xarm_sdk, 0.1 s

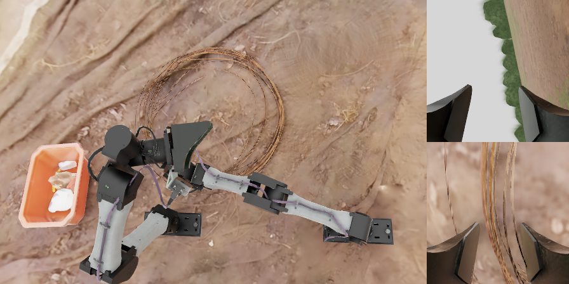R 183 310 232, 20 60 -78, 84 -51 -18, 53. L 197 95 834, 14 -99 -6, 26 10 -96, 61. Camera -33 -64 1575, 25 18 -95, 4 -98 -18
right.set_servo_cartesian([183.3, 310.1, 232.4, -167.3, -37.2, 50.9])
right.set_gripper_position(513)
left.set_servo_cartesian([196.6, 94.9, 834.4, -93.6, 15.5, -172.9])
left.set_gripper_position(592)

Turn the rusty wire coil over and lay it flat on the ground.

right.set_servo_cartesian([183.4, 310.2, 232.4, -167.2, -37.2, 50.7])
right.set_gripper_position(526)
left.set_servo_cartesian([196.7, 94.6, 834.3, -93.6, 15.5, -172.9])
left.set_gripper_position(599)
